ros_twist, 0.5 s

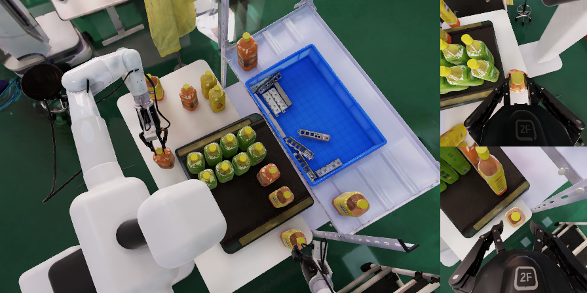R 503 -320 263, 26 34 -91, 79 -61 0, 65. L 138 317 281, -15 -61 -78, -98 21 2, 31. Camera 235 -75 1446, 13 24 -96, 89 -46 0

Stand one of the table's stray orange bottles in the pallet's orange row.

right_twist: {linear: {x: 0.000, y: 0.000, z: 0.000}, angular: {x: 0.00, y: 0.00, z: 0.00}}
right_gripper: {position: 0.066}
left_twist: {linear: {x: 0.024, y: -0.175, z: -0.014}, angular: {x: -0.01, y: 0.00, z: -0.95}}
left_gripper: {position: 0.000}
